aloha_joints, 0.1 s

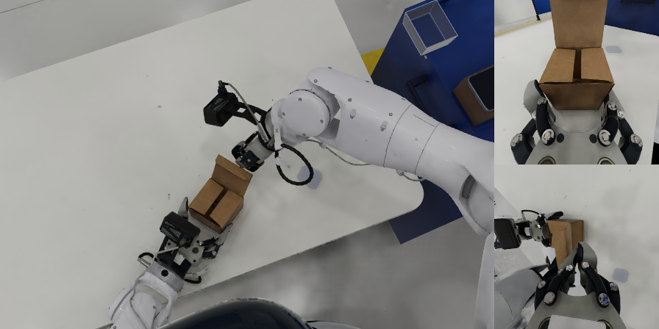R joints -14 -47 9 -76 8 -6 57, 466 -148 132, 4 52 -85, 48 -76 -44, 0. L joints 60 -77 -37 -56 77 -16 24, 418 -58 41, 53 -83 -17, -84 -54 0, 97. Camera 203 -40 1126, 25 -11 -96, -42 -91 0
[1.050, -1.347, -0.650, -0.982, 1.349, -0.280, 0.419, 0.84, -0.243, -0.814, 0.153, -1.320, 0.142, -0.096, 0.996, 0.00]

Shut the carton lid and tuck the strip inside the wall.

[1.050, -1.347, -0.650, -0.982, 1.349, -0.280, 0.419, 0.76, -0.218, -0.831, 0.139, -1.450, 0.123, 0.050, 1.022, 0.00]
